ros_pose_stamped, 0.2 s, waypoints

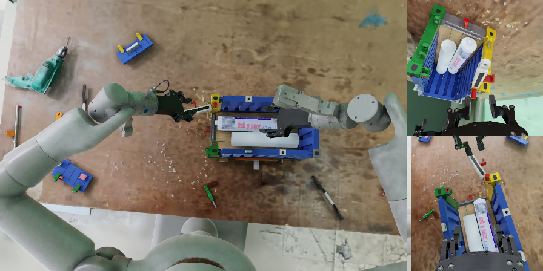R 432 -112 304, -3 68 -73, 100 -5 -8, 55. L 443 104 252, 22 -63 -74, 83 52 -20, 31. Camera 265 32 1150, 12 2 -99, 16 -99 0
right_pose: {position: {x: 0.4321, y: -0.1123, z: 0.3045}, orientation: {x: -0.683, y: -0.633, z: -0.237, w: 0.277}}
right_gripper: {position: 0.0550}
left_pose: {position: {x: 0.4431, y: 0.1043, z: 0.2522}, orientation: {x: 0.424, y: 0.832, z: -0.249, w: 0.258}}
left_gripper: {position: 0.0307}

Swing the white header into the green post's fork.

right_pose: {position: {x: 0.4322, y: -0.1124, z: 0.3046}, orientation: {x: -0.683, y: -0.633, z: -0.237, w: 0.276}}
left_pose: {position: {x: 0.4449, y: 0.1000, z: 0.2539}, orientation: {x: 0.455, y: 0.823, z: -0.224, w: 0.254}}
left_gripper: {position: 0.0304}
